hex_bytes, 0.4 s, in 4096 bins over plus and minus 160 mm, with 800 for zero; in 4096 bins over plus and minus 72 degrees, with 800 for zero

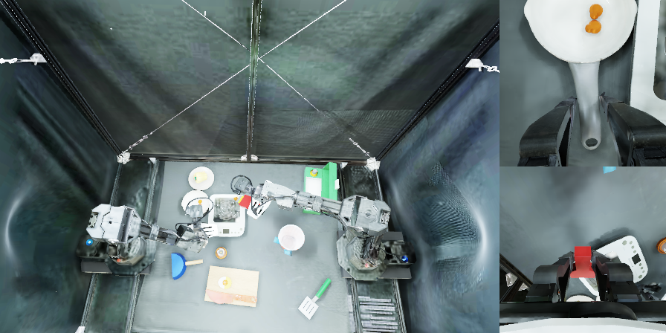R 69 1124 362, -7 99 8, -52 3 -85, 22. L -186 1228 312, -15 83 54, 98 8 16, 23. Camera 1263, 2 90 43, 100 -3 0

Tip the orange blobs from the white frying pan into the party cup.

7F18018048048017FFFFF800800800800800800FFF
